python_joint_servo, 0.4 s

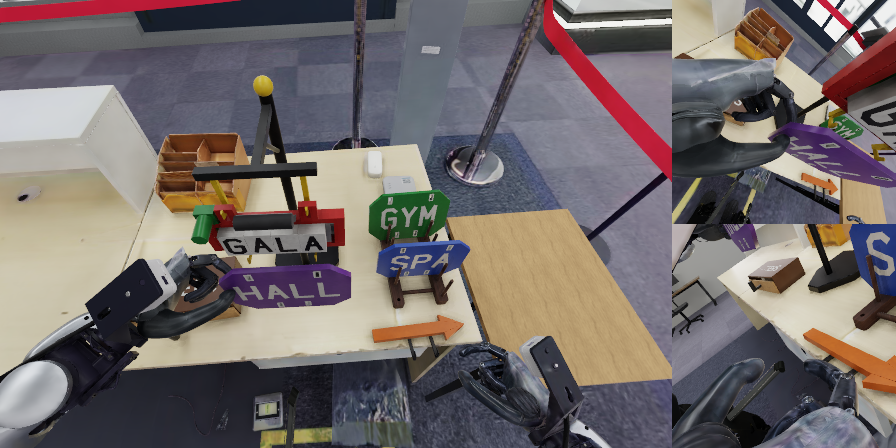R joints 14 -15 4 -91 -9 9 -1, 318 -233 95, 30 92 -25, 79 -39 -47, 36, tips 72 96 128, 60 140 130, 38 110 68, 21 117 74, -1 120 70. L joints -30 34 -52 -99 19 9 6, 404 114 247, 0 -93 -37, -100 -1 1, 6, tips 54 -122 122, 41 -135 132, 17 -115 74, -1 -124 83, -22 -128 77. Camera 227 -36 638, 58 0 -82, -4 -100 -3
right.servo_j([0.248, -0.265, 0.066, -1.593, -0.156, 0.148, -0.022])
right.gripper.move(0.036)
right.move_thumb(0.072, 0.096, 0.128)
right.move_index(0.060, 0.140, 0.130)
right.move_middle(0.038, 0.110, 0.068)
right.move_ring(0.021, 0.117, 0.074)
right.move_little(-0.001, 0.120, 0.070)
left.servo_j([-0.526, 0.592, -0.901, -1.726, 0.328, 0.151, 0.106])
left.gripper.move(0.006)
left.move_thumb(0.054, -0.122, 0.122)
left.move_index(0.041, -0.135, 0.132)
left.move_middle(0.017, -0.115, 0.074)
left.move_ring(-0.001, -0.124, 0.083)
left.move_little(-0.022, -0.128, 0.077)

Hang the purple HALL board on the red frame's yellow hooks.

right.servo_j([0.187, -0.324, 0.125, -1.648, -0.014, 0.137, 0.123])
right.gripper.move(0.040)
right.move_index(0.060, 0.139, 0.130)
left.servo_j([-0.538, 0.587, -0.897, -1.713, 0.333, 0.148, 0.101])
left.gripper.move(0.000)
